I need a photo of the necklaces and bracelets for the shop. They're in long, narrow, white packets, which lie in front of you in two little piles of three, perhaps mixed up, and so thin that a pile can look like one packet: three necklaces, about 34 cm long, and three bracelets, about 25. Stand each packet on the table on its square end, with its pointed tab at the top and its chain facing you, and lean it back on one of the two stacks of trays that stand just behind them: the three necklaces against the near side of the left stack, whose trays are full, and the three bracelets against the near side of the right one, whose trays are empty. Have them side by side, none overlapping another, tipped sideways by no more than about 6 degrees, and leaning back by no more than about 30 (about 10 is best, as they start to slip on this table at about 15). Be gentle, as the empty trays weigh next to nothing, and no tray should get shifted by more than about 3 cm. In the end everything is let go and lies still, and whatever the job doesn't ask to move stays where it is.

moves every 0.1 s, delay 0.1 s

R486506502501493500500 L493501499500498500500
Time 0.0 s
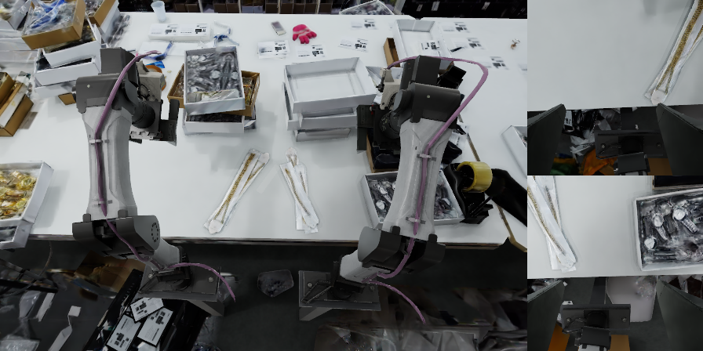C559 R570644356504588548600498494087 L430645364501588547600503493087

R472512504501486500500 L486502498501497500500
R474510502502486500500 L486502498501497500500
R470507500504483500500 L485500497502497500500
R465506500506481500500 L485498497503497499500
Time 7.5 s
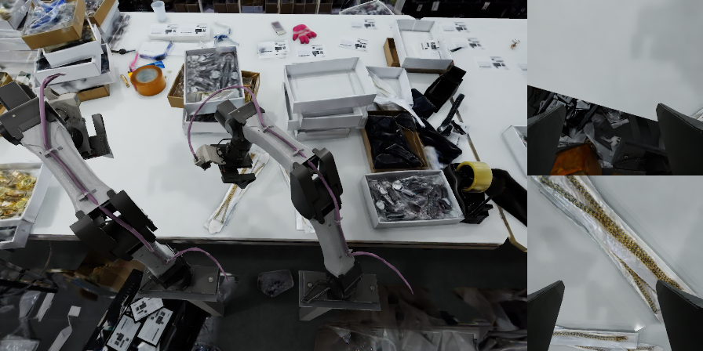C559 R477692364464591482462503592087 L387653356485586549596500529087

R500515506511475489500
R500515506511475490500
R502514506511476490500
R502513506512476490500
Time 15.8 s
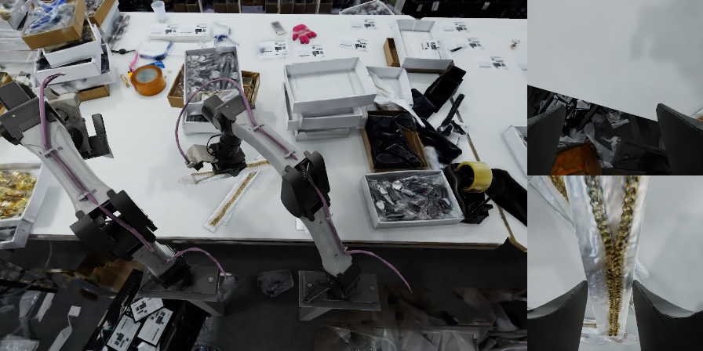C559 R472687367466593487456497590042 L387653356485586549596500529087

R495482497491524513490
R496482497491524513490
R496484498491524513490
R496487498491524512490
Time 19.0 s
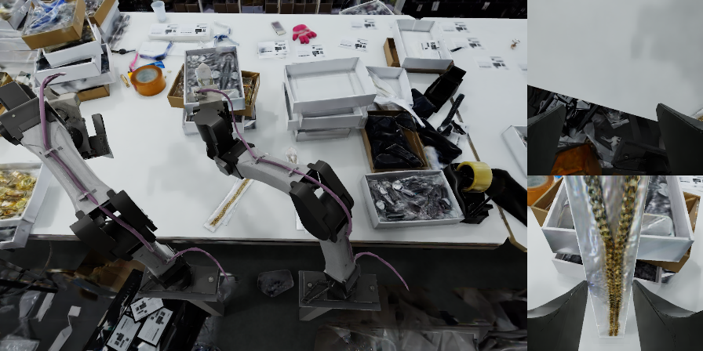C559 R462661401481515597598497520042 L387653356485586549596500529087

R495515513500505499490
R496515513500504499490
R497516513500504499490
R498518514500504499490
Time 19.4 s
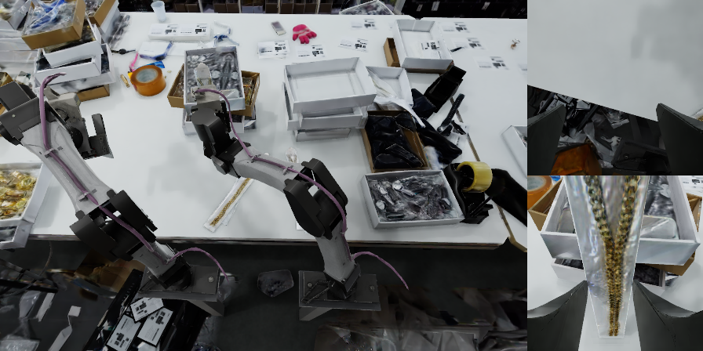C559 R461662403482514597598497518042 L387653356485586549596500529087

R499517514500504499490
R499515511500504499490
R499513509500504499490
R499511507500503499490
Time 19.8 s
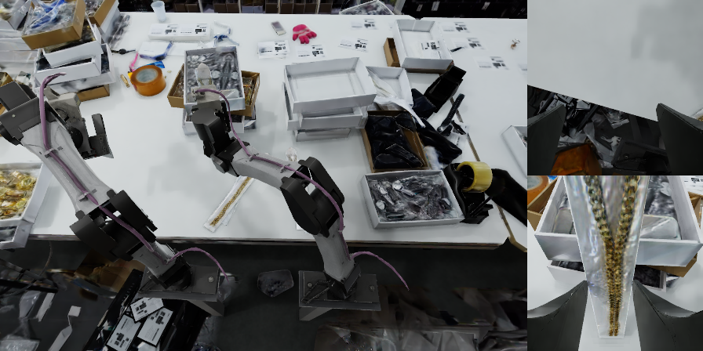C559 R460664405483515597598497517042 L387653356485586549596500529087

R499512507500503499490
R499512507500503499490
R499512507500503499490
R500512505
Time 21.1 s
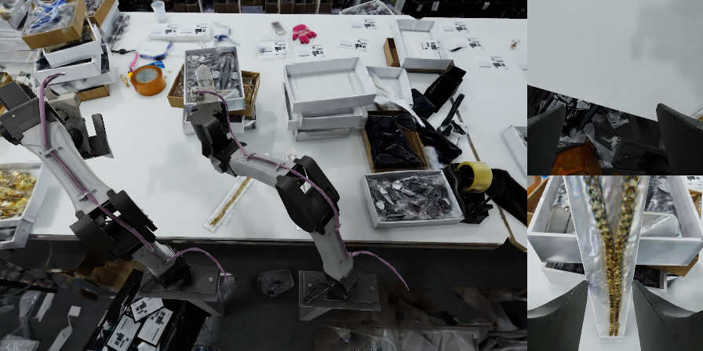C559 R460666407486514598599496514042 L387653356485586549596500529087

R502506522500501500490
R501507523
R498509515
R495511507499497500490
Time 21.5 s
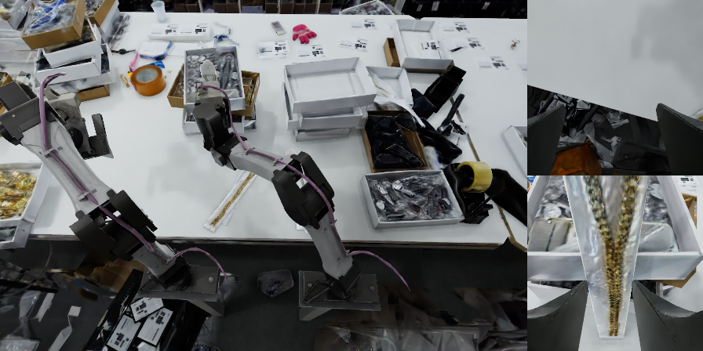C559 R462668415490514599599496511042 L387653356485586549596500529087

R494511501499497500490
R493510499500497500490
R495508499500497500490
R496510497499497499490
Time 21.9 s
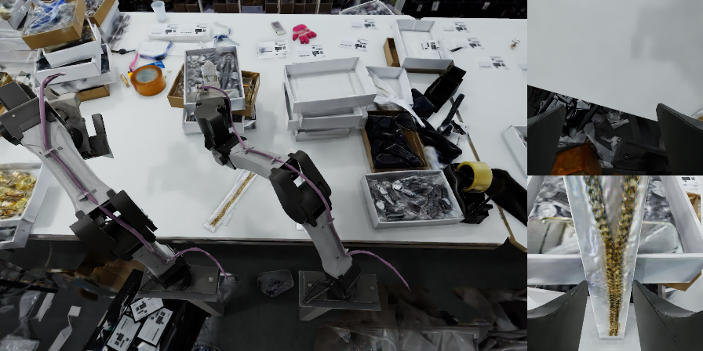C559 R462670416490513599599497511042 L387653356485586549596500529087

R496511497498497498490
R497512497497497498490
R497512497497497498490
R497511496498497498490
R497511496498497499490
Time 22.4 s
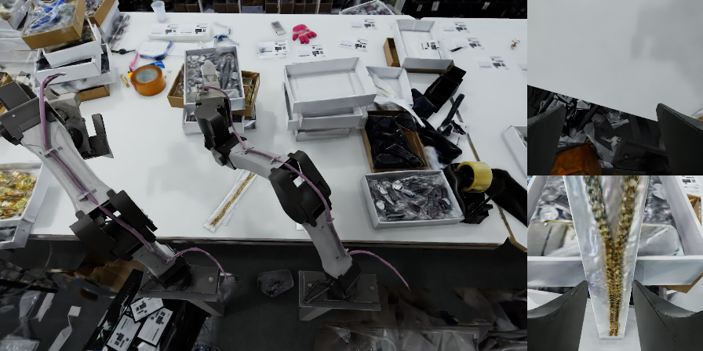C559 R462670417489512599599497511042 L387653356485586549596500529087

R498511497498498498490
R499510497498498499514
R499507498498499499511
R500505498499499499508
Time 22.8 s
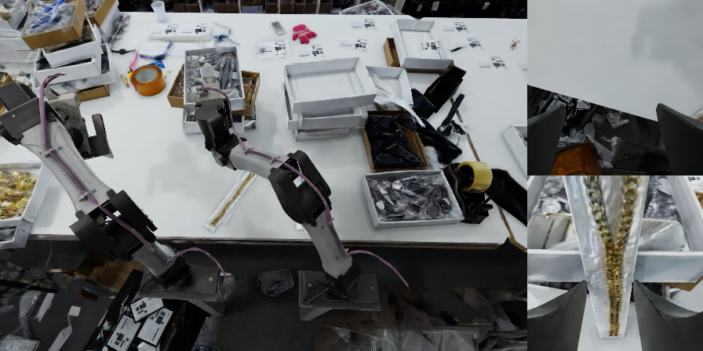C559 R461672416488513598599497513048 L387653356485586549596500529087

R500502499
R500502499
hold
R504500486495504500500
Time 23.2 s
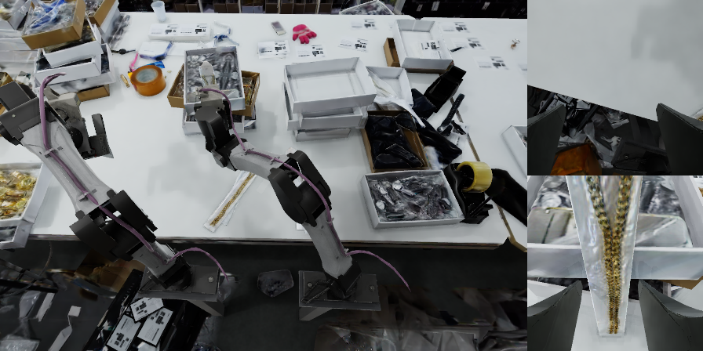C559 R461673416487514598599496514053 L387653356485586549596500529087

R507500473491507500500
R516492469488512502517
R516472468489515506517
R521454473493517511510 L515503501500506501500
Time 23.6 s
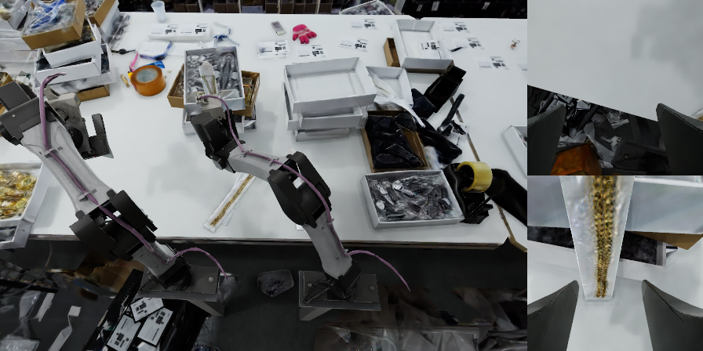C559 R466685408496535594598486510064 L387653356485586549596500529087

R522443480497518515500 L530507502500512501500
R520443485501516516500 L537508501500515500500
R523446485502515515500 L541507500501517500500
R529452484500514513500 L541507501502518500500
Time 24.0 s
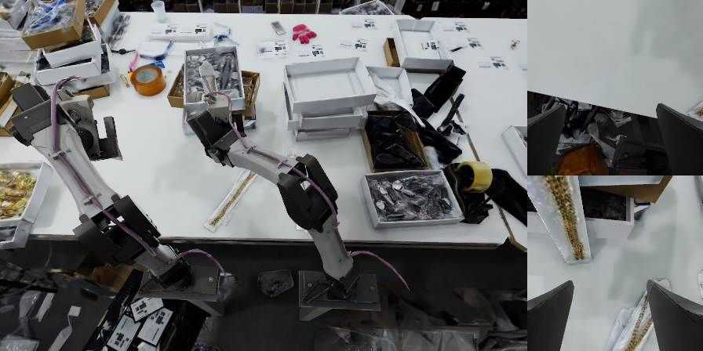C559 R474682399508549587599487498069 L393655356489586550598501520087

R533455482499514512500 L544508502502519500500
R534455484501513512500 L544508502502519500500
R537457486501512512500 L544509501502519499500
R540463484500511511500 L544510501502519499500
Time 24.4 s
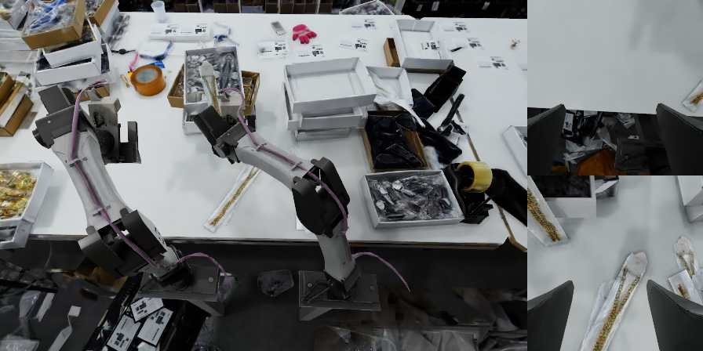C559 R484677392516556581599489488069 L406658357498585552600501502087

R528472488501508509500 L532507500501514499500
R527477487500507508500 L532507500501514498500
R532481484498506506500 L535508500501515498500
R540480481497507506500 L542510500501518498500
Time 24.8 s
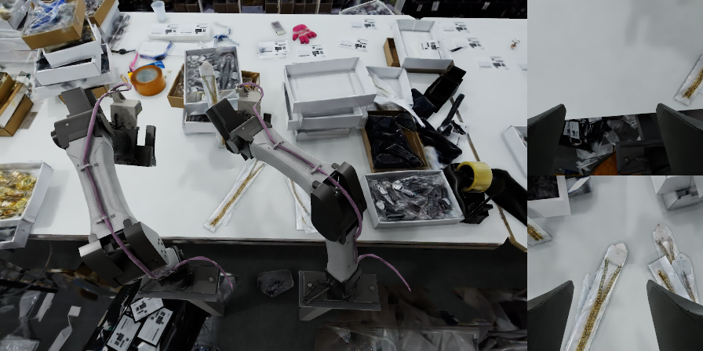C559 R494672387519561577598493481069 L415659358506585553599501487087

R529477488501506506500 L532507498501514499500
R528476487502505506500 L532507498501513499500
R532480483500505505500 L535509499501515499500
R541481480498506504500 L541511498500517498500
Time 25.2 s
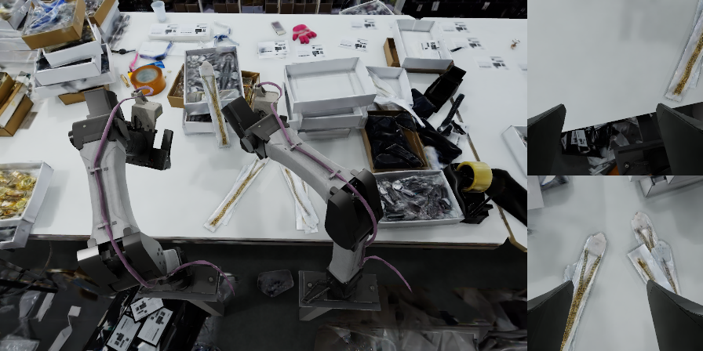C559 R504670382521565573597494477069 L425661359513584552596502473087

R529480487500505505500 L529508497500512498500
R528480487501504505500 L530508497500513498500
R532483484500504504500 L534509498501515499500
R541483481498505504500 L542511497501518498500
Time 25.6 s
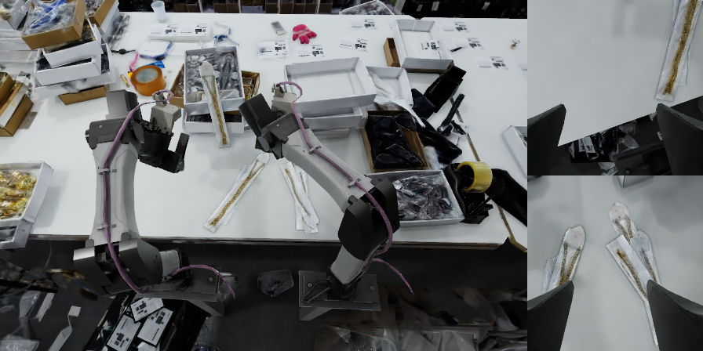C559 R514668378523569569596496472069 L435663360521584550592501460087

R530482487501503504500 L530508495500513498500
R529482486501502503500 L530508495500513498500
R532486483499502502500 L534509496500514499500
R540485480498503502500 L541511496500517498500
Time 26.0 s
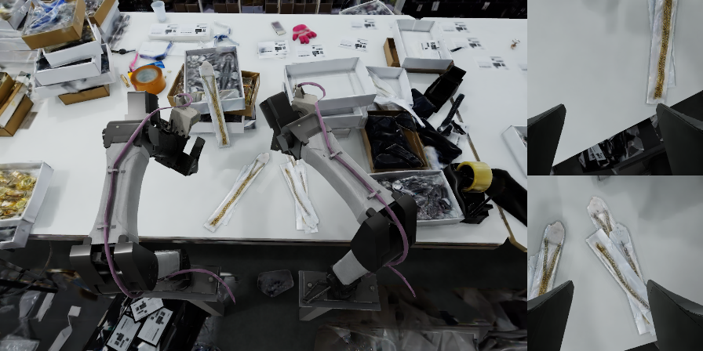C559 R525665373524572565595497468069 L445665361528583548585502447087

R528485486 L529509495499512498500
R528485486501501502500 L528511495498512498500
R532488483499501501500 L533513496498514499500
R540487480498502501500 L540515496498518499500
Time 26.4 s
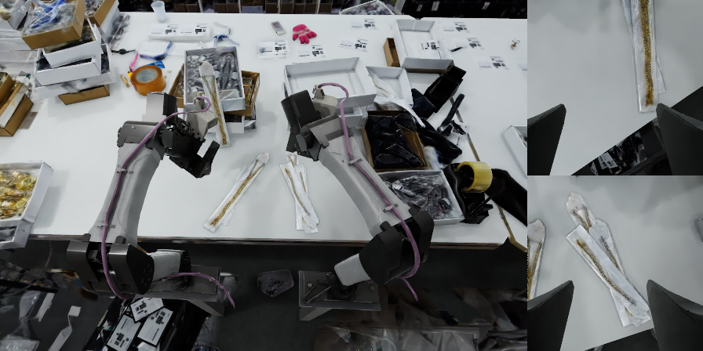C559 R535663369525574562593498464069 L454666361535582545577503436087

R527486485 L529515495497513499500
R527486485500499501500 L528515495497513499500
R531489482499499501500 L532515496497515499500
R539488479498501501500 L539516496497518499500
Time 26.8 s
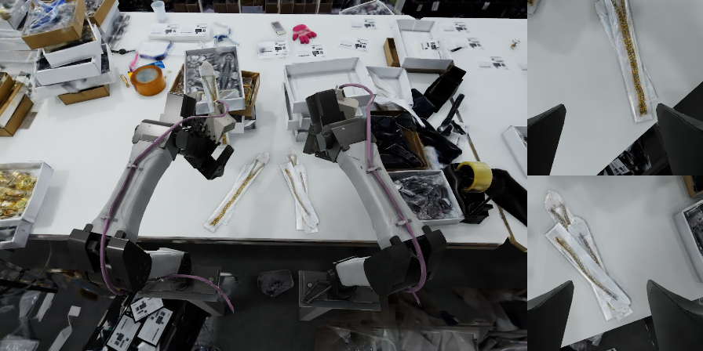C559 R546661365526576559592499461069 L464668362541582540567503426087

R526488484 L529514495497513499500
R525488485500498501500 L529512495498513499500
R529489484499499501500 L533511496499515498500
R537487480499500501500 L539514496498518499500
